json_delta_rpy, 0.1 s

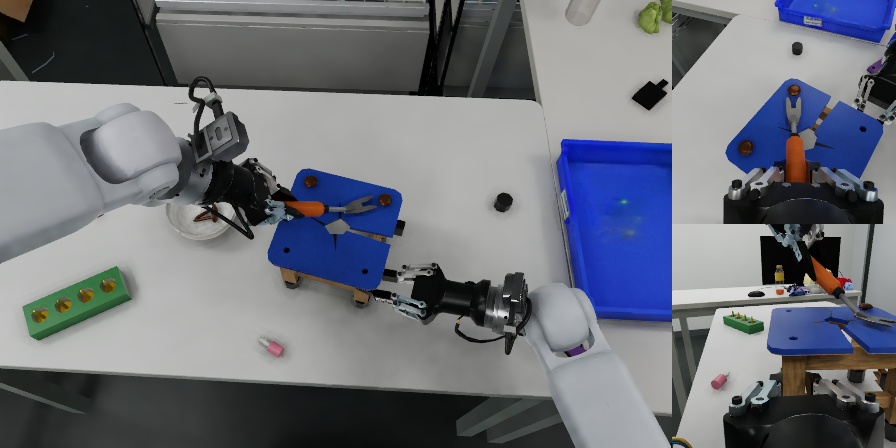R 479 -8 86, 20 95 -24, 98 -21 0, 24. L 546 99 188, 23 -50 -83, -92 -39 -2, 21. Camera 167 14 896, 45 3 -89, 7 -100 0

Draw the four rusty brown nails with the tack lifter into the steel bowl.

{"right": {"grip": 0.00}, "left": {"position": {"x": 0.6, "y": -3.8, "z": -1.9}, "rotation": {"roll": 0.2, "pitch": 0.1, "yaw": 0.0}, "grip": 0.00}}
